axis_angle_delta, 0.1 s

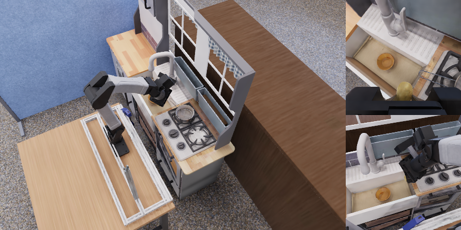R 280 66 47, 39 38 -84, 53 -84 -13, 28. Camera -66 -733 1209, 27 50 -83, 88 -47 0

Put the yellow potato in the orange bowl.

position: 0.1 3.2 -2.0; rotation: 0.39 0.51 -0.77 4.9; gripper: 2.2
